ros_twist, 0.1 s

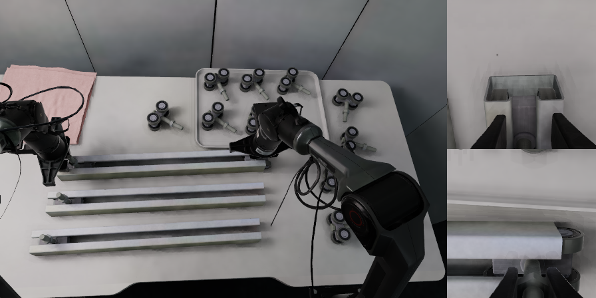R 374 -148 67, 12 -1 -99, 8 -100 2, 18. L 354 335 54, 0 0 -100, 100 5 0, 30. Camera 28 22 843, 42 -9 -90, -3 -100 9

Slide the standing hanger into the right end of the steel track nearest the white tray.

right_twist: {linear: {x: 0.004, y: -0.001, z: 0.001}, angular: {x: 0.00, y: 0.00, z: 0.00}}
right_gripper: {position: 0.015}
left_twist: {linear: {x: 0.000, y: 0.000, z: 0.000}, angular: {x: 0.03, y: 0.00, z: 0.05}}
left_gripper: {position: 0.030}
